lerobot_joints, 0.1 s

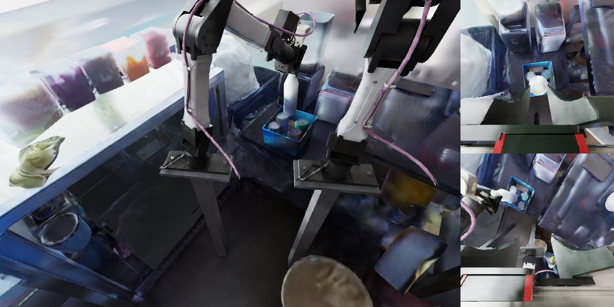R joints -12 85 111 -87 -5 -10, 274 -259 586, 49 -2 -87, -1 -100 1, 70. L joints -37 103 68 -1 -2 -3, 395 -84 388, 67 -46 -58, -55 -83 2, 37. Camera -423 -3 818, 65 16 -74, 16 -98 -7
{"right_j1.pos": -11.8, "right_j2.pos": 84.8, "right_j3.pos": 110.8, "right_j4.pos": -87.1, "right_j5.pos": -4.9, "right_j6.pos": -10.1, "right_grip.pos": 81, "left_j1.pos": -36.7, "left_j2.pos": 103.1, "left_j3.pos": 68.5, "left_j4.pos": -1.2, "left_j5.pos": -2.0, "left_j6.pos": -3.1, "left_grip.pos": 42}

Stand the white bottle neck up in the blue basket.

{"right_j1.pos": -11.8, "right_j2.pos": 84.8, "right_j3.pos": 110.8, "right_j4.pos": -87.1, "right_j5.pos": -4.9, "right_j6.pos": -10.1, "right_grip.pos": 81, "left_j1.pos": -36.7, "left_j2.pos": 103.3, "left_j3.pos": 68.3, "left_j4.pos": -0.9, "left_j5.pos": -2.0, "left_j6.pos": -3.1, "left_grip.pos": 0}
